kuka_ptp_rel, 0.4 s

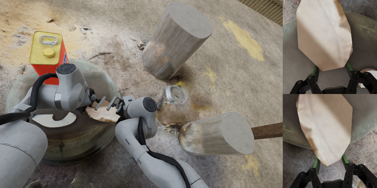R joints 14 9 16 -114 10 130 -55, 525 31 238, 3 22 -98, 99 -17 0, 68. L joints -27 5 24 -119 -18 121 108, 551 224 231, -3 -22 -97, -98 17 -1, 79. Camera 292 112 1028, 48 -21 -85, 16 -93 32

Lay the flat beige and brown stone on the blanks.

R: PTP_REL {A1 -0.04, A2 -1.81, A3 -0.20, A4 2.51, A5 0.09, A6 -4.25, A7 0.47}
R: GRIP(35.1)
L: PTP_REL {A1 0.08, A2 -1.83, A3 -0.03, A4 2.70, A5 1.51, A6 -4.09, A7 -1.80}
L: GRIP(38.7)
